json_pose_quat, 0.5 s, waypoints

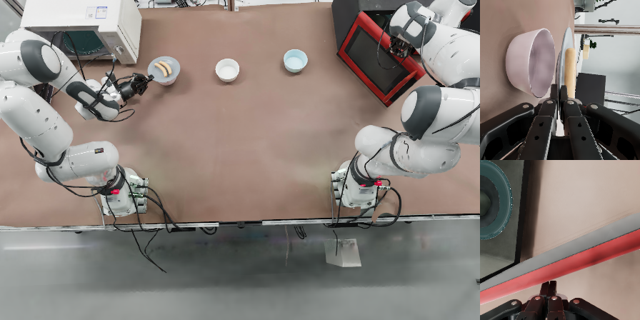R 459 -639 275, 25 5 -97, -95 -17 -25, 2. L 487 398 97, 65 -71 -26, 20 -17 96, 4. Camera -267 -14 1202, 29 0 -96, -3 -100 -1
{"right": {"position": [0.459, -0.639, 0.275], "rotation": [0.100, -0.762, 0.635, -0.080], "gripper": 0.002}, "left": {"position": [0.487, 0.398, 0.097], "rotation": [0.570, 0.736, 0.300, 0.209], "gripper": 0.004}}

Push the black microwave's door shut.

{"right": {"position": [0.496, -0.699, 0.270], "rotation": [0.145, -0.763, 0.619, -0.118]}, "left": {"position": [0.457, 0.464, 0.110], "rotation": [0.550, 0.713, 0.344, 0.266], "gripper": 0.000}}
